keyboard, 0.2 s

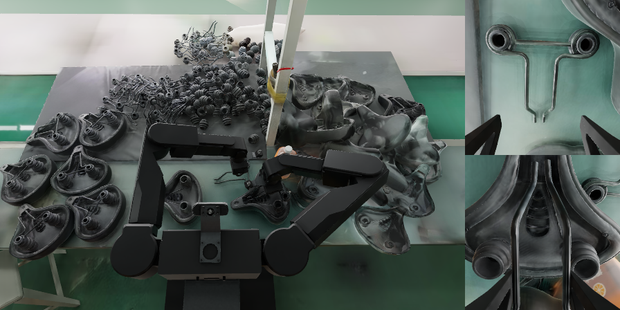R 168 1035 463, 7 100 2, -25 0 97, 49. L 34 1062 573, -1 100 0, 20 1 -98, 73. Camera 1166, 1 86 51, 100 -1 0

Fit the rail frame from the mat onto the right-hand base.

R> x19 L> d2 f6 w2 e1
